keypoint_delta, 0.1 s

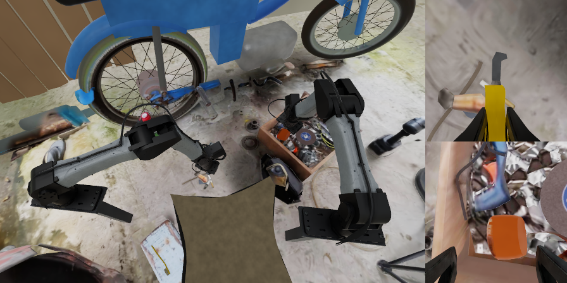R 370 845 582, 23 89 40, 66 16 -73, 70. L -40 916 369, 15 98 14, 89 -7 -46, 18. Camera 1030, -3 87 50, 100 3 0

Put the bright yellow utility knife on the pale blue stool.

R500500500503501497497499503 L492510496488503498496501494
